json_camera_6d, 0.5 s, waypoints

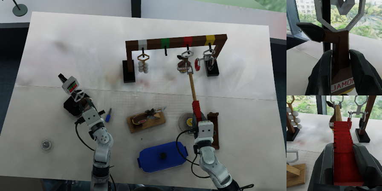R 202 72 973, -9 -84 53, 100 -9 1, 22. L -229 24 1008, -51 -80 31, 86 -48 18, 23. Camera 1132, 1 -37 -93
{"right": {"position": [0.202, 0.072, 0.973], "rotation": [-0.037, -0.530, -0.847, 0.996, -0.092, 0.014], "gripper": 0.022}, "left": {"position": [-0.229, 0.024, 1.008], "rotation": [-0.001, -0.362, -0.932, 0.858, -0.479, 0.185], "gripper": 0.023}}

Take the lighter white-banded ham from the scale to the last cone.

{"right": {"position": [0.202, 0.072, 0.973], "rotation": [-0.038, -0.529, -0.848, 0.996, -0.093, 0.013], "gripper": 0.000}, "left": {"position": [-0.206, 0.038, 1.001], "rotation": [-0.002, -0.362, -0.932, 0.864, -0.470, 0.181], "gripper": 0.005}}
